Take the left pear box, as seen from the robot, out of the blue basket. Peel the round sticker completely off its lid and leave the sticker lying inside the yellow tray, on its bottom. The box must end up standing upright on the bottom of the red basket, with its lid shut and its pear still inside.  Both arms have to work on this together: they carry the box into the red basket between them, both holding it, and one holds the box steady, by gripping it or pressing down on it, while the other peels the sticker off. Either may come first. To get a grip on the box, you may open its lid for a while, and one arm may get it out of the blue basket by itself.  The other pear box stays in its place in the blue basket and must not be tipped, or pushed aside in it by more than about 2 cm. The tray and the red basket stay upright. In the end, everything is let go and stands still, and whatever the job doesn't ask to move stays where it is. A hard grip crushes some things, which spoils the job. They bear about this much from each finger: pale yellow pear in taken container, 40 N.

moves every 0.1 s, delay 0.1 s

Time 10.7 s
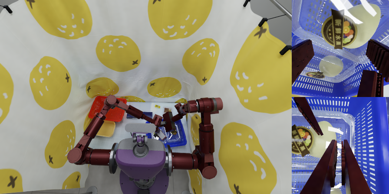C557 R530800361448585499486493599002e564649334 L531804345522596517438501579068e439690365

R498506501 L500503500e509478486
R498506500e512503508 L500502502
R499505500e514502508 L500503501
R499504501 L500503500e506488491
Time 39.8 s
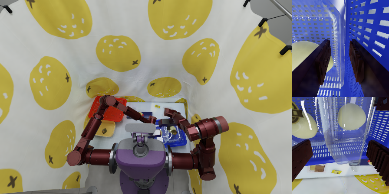C557 R538785356482598512402483488069e552635296 L511812338508599507401509488023e440678358

R499506500 L500505500
R499506500 L500504500
R499505500 L500503499500499500500
R499504500 L500503500
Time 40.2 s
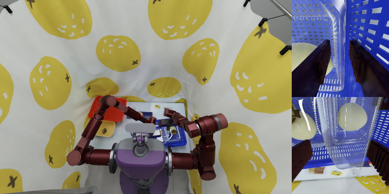C557 R538787356482598511402483488069e553636300 L511814338508599507401509488023e441679358

R499504500 L500503500
R499504500 L499503500
R499503500e505500507 L499503500
R499503500e505500506 L500502500
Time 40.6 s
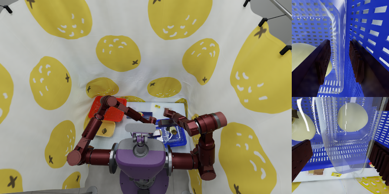C557 R538789356482598511402483488069e553636301 L511815338508599507401509487023e441679358

R499502500 L500502499
R500502500 L500502499
R500503500 L500502500e499505503
R499503500 Le499505504
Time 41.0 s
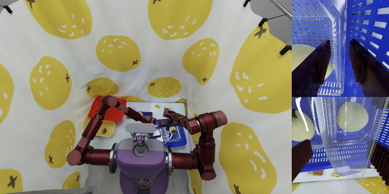C557 R538790356482598511402483488069e554636303 L511816338508599507401509487023e442680358

R499502500 L500502500
R500502500 L499502500
R500502500 L500502500
R499503500 L500502500
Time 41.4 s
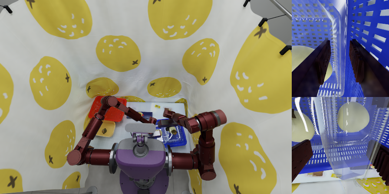C557 R537791356482598511402483488069e554636304 L511817338508599507401509487023e442681359

R499503500 L500502500
R500502500 L500502500
hold
R500501500500500501495 L499500500501500500495
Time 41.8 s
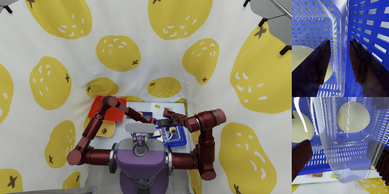C557 R537792356482598511402483488069e554637306 L511818338508599507401509487023e442682359

R500501500500500501495 L499500500501500500495
R500500500500500500490 L500500500500500500490
R500500500500500500490 L500500500500500500490
R500500500500500500490 L500500500500500500493
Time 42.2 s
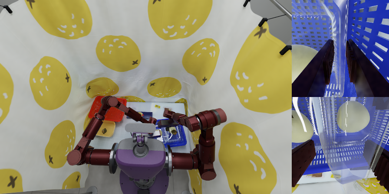C557 R537792356481598511402482488060e555637306 L511818338508599508401509487013e442681359

R500500500500500500490 L500500500500500500494
R500500500500500500490 L500500500500500500494
R500500500500500500490 L500500500500500500495
R500500500500500500490 L500500500500500500495
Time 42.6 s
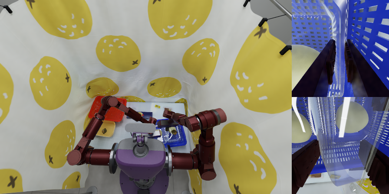C557 R536792356481597511402482487049e555637306 L511818338508599508401509487010e442681359

R500500500500500500490 L500500500500500500505
R500500500500500500495
R500500500500500500495
R500500500500500500495
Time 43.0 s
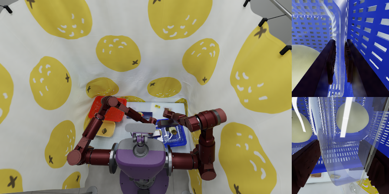C557 R537792356481598511402482487048e555637306 L511818338508599508401509487010e442681359

R500500500500500500505
hold
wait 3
R499490500 L499490500
R499480500 L499480500
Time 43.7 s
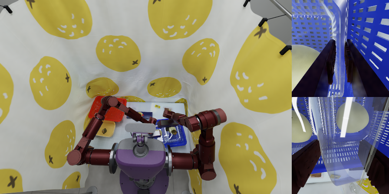C557 R537791356481598511402482487047e555636304 L511817338508599508401509487010e441680358

R497465500 L497465500
R495451500500501501505 L495451500
R493446504 L492446504
R491446507501501502500 L489446507500501500500
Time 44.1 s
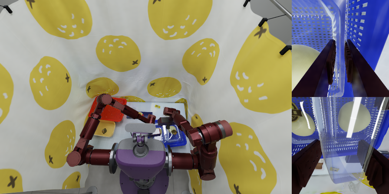C557 R536775356481598510402482488045e553633289 L508801338507599508401508488010e433673358

R488451518500501504500 L484452518
R486454527500501505500e501500495 L481456528500501501500
R484462534500503506500e498501509 L478463536500503501500e463482495
R483468539500503506500 L476468540500502501500e465482492
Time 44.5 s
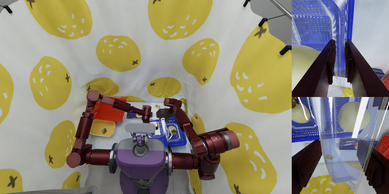C557 R531755364475596511403476490045e555632281 L502781347506600507401507490010e417665359

R482470539499503507500 L474469541500502501500
R481472536499503507500 L473470540500502501500
R477471535499503507500 L470470537500502501500e469486489
R475471533499503506500 L468470535500502501500e472481483
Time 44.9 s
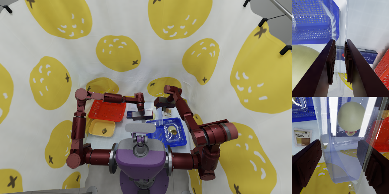C557 R523742381467594512406467494044e557632290 L491768364505600507400506494010e402660358

R473470530500503506500e496505518 L465468532500502502500
R471471526500503507500 L462469529500502502500
R469472522499503507500 L459470525500502501500e468486482
R467471520499502507505 L458470522500502501500e470483476
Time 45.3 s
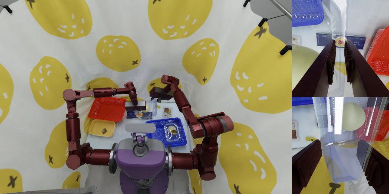C557 R512730393458590513409458498044e556634298 L477756378503600507400503498010e390656353

R481483511500501504500 L475481513
R496497502 L494495503
R500500500500501500505
hold
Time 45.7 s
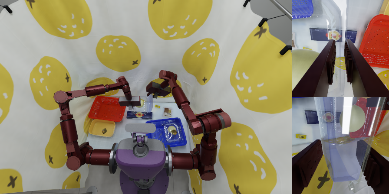C557 R505724397454588513411454499042e556635301 L468749383502600507400502499010e383652348

hold
Le506491490
Le513482480
Le517479476
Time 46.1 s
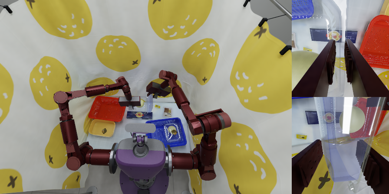C557 R506724397454588513411454500042e556635301 L468749382502600507400503499010e385649345

Le519480475
Le522479472
L499500503e525478469
L500499503e528478466
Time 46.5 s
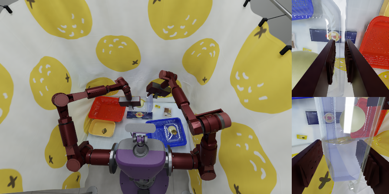C557 R506725397455588513411454500042e556635301 L468750382502600506400502499011e390643338

L500498503e530480465
L498498505e531482465
L500498504e534484465
L499498505e536486465
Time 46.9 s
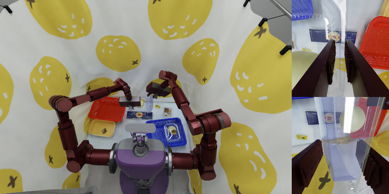C557 R506725397455588513411454500042e556635301 L468750382502600506400502499011e399637328

L498498505e536488465
L499498505
L499498505
L500498504
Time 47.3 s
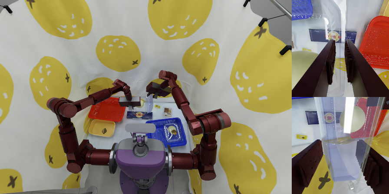C557 R506725397455588513411454500042e556635301 L468750382502600507400502499011e407634320

L500498502
hold
hold
hold
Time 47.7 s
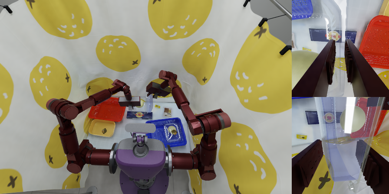C557 R506724397455588513411454500041e556635301 L468750382502600507400502499011e409634318

hold
hold
hold
hold
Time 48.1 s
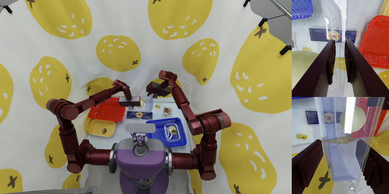C557 R506724397455588513411454500041e556635301 L468750382502600507400502499011e410634317

L500501500e504499497
L500502497499500500500e516499489
R500500500500500500505 L500502496e528499480
Le534500476
L499499502e532502478
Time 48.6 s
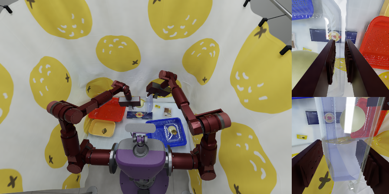C557 R506725397455588513411454500041e556635301 L468750382503600506400503499011e416633312

L499498503e522502486
L500498502e510501493
hold
hold
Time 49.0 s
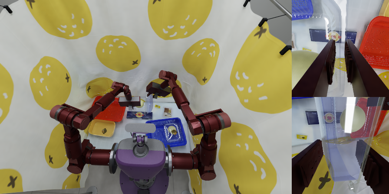C557 R506725397455588513411454500041e556635301 L468750382502600506400502499011e424634307

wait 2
R495502501 L494502502501501500500
R490505502500500501500 L489504504
R489506502499500502500 L488504505
R489505502500500502500 L487505504500501501500
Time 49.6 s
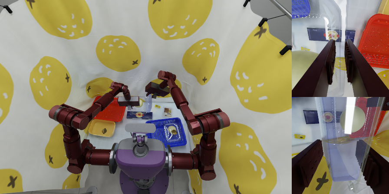C557 R503725398454588514412453500041e555635302 L465750384502600507400502500011e423634307

R489505502500501502500 L487505504e486499508
R489505502 L487504504501501501500e484498509
R493504501e505500506 L491503503
R493505501500501502500e507499506 L491503503
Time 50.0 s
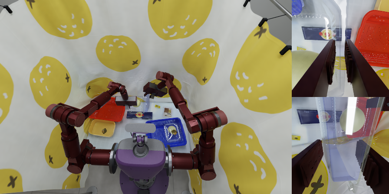C557 R499727399452587514413452500041e554636304 L460752385501600508400501501011e418633309

R490505502 L489505503
R489505502499501502500 L488505503500501501500
R489506502 L487506503
R489506502500501502500 L487506504
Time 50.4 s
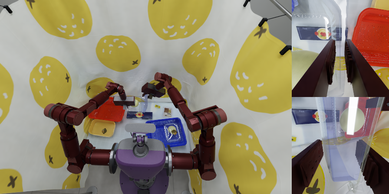C557 R495730400450585514414449501041e555637306 L455754387500600508400500502011e416633311

R489506502e504501507 L487505504500501500500
R493504501500501502500e505500507 L491504503
R492504501 L491504502
R491506502500500501500 L489505503
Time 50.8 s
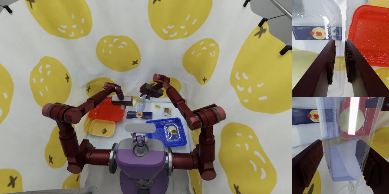C557 R491732401448584515415447502041e555637309 L450756388500600509400500503011e413633313

R489507502499501502500 L488506503500501501500
R489507502 L488506503
R489507502500501502500 L488506504
R489507502e505501508 L487506504500501501500
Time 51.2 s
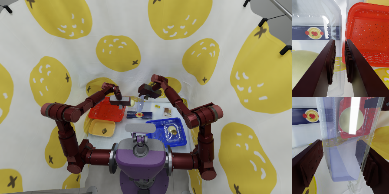C557 R487735402446583515416445503041e555638311 L446758390499600509400499504011e412633314

R492505501500500502500e506501508 L490505502
R492505501 L491505502
R491506502500501502500 L489506503
R490507502 L488507504
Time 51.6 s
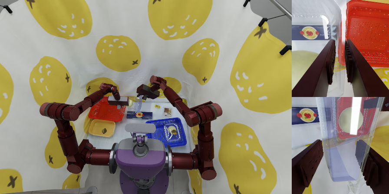C557 R483737403444581516418443503041e555639313 L441761391498600509400498505011e410634316

R490507501500501501500 L488507503500501501500
R489507501499501502500e503503509 L488506503
R489507502e505503511 L488506503
R492506502500501502500 L490506503
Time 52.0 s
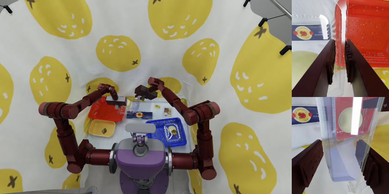C557 R478740404443580517419441504041e555640316 L436763393497600509400497506011e408634318

R492506501 L490506503500501501500
R490507501500501501500 L489506503
R490508502500501502500 L488507503
R490508502 L488507503
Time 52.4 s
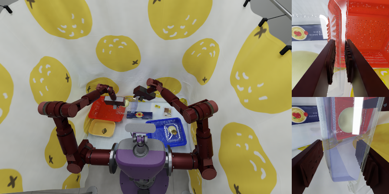C557 R475743405441579517421439505041e555642319 L432766394497600509400496507011e406635320

R490508502500500502500 L489507503
R490508502e504504511 L488507503500501501500
R491507501500501502500 L489507503
R491506501 L490507503
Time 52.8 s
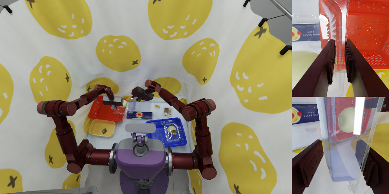C557 R470747406439577518423437505041e554644323 L426769396496600509400495508011e403636323

R490508501499501501500 L489507503
R490508502499501502500 L489507503500501501500
R490509501 L488508503
R490509501500501502500 L488508503
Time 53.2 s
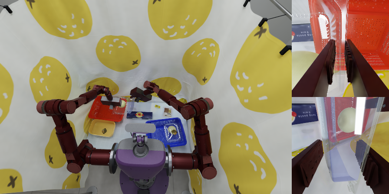C557 R467750407437576519424436506041e554646325 L422772397495599509401495509011e402637325

R490507502e503505510 L489508503
R490508501500501502500 L489508503500501500500
R490508501 L489508503
R491508501 L489508503
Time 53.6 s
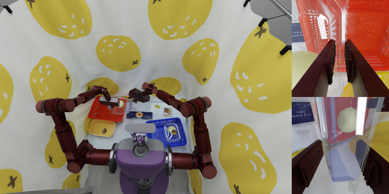C557 R462753407436574520426434507041e554648329 L418775399495599509401494510011e399638327

R490509502500501502500 L489508503500500501500
R490509501 L489508503
R490509501499500502500 L489508503500501501500
R490509502499501502500e501508511 L488508503
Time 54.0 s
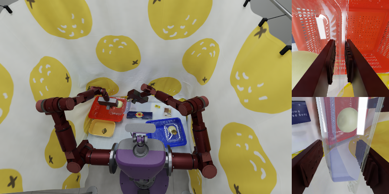C557 R458757408434573520427432507041e553651332 L413779400494599509401493511011e397639330

R490509501 L488508503
R494506500 L493505502
R494505501500500502500 L494506502
R492507501 L490508503500501501500
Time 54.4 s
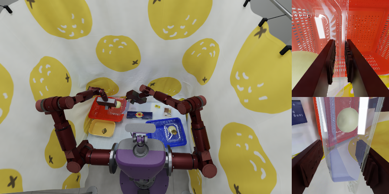C557 R455760409433571521428431508041e552654335 L409781401494599509401493511011e395641332

R491509501500501502500 L489508503
R490510502 L489508503
R490510501500501501500 L489509503
R490509501500501502500 L489509503
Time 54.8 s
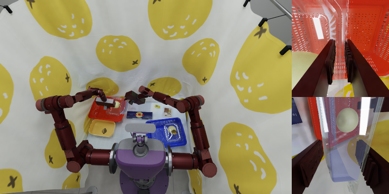C557 R451764410431569522430429508041e552657339 L405785403493599509401492513011e393642335

R490509501e502510512 L489509502500501501500
R493507501 L492506501
R493508500 L493507501
R492509501 L491510501
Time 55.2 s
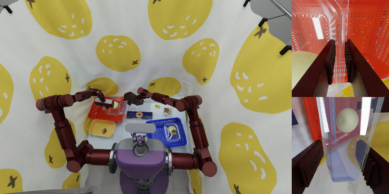C557 R448767410431568522431428508041e552660342 L401788404492599509401491513011e391644337

R491510500 L491511501
R491511500 L491511501
R490511500 L490511501
R490511501 L490511501
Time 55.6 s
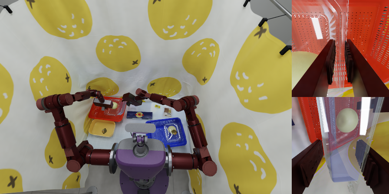C557 R444771411431568522431428508041e549664344 L397792404492599509401491513011e389646340

R491511501 L491511500
R492510500 L492510500
R493510500 L493511501
R494512500 L494512501
